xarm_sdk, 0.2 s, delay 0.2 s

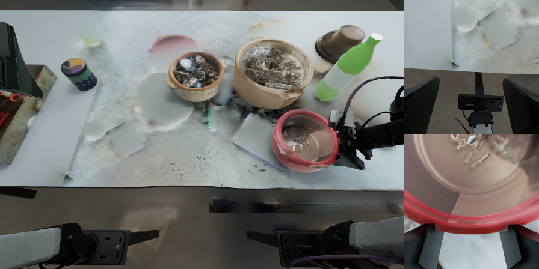R 262 -412 43, 15 48 -87, 93 -37 -4, 71. L 277 361 305, 47 2 -88, 3 -100 -1, 85. Camera 55 0 564, 45 1 -89, 1 -100 0
right.set_servo_cartesian([262.0, -411.7, 43.3, -177.2, -30.0, 66.7])
right.set_gripper_position(691)
left.set_servo_cartesian([277.5, 361.3, 305.5, -179.6, -28.4, 1.7])
left.set_gripper_position(834)

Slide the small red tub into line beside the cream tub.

right.set_servo_cartesian([297.9, -359.5, 44.1, -178.5, -31.6, 76.1])
right.set_gripper_position(685)
left.set_servo_cartesian([277.2, 361.2, 305.5, -179.6, -28.4, 1.7])
left.set_gripper_position(840)
